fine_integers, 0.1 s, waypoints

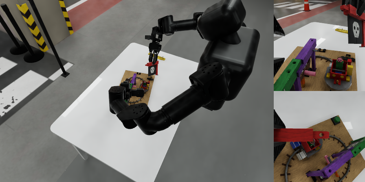R 439 -179 202, -19 65 -74, 93 -11 -34, 20. L 491 88 200, 32 -80 -50, -24 44 -86, 34. Camera 49 745 1082, 31 -55 -78, -87 -50 0
43870,-17850,20194,-19114,-14999,-3482,2008,49125,8763,20035,-5617,25277,-14710,3385

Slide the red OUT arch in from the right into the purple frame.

46743,-18601,18921,-18850,-17912,-3164,0,49149,8631,20154,-5614,25228,-14808,3503
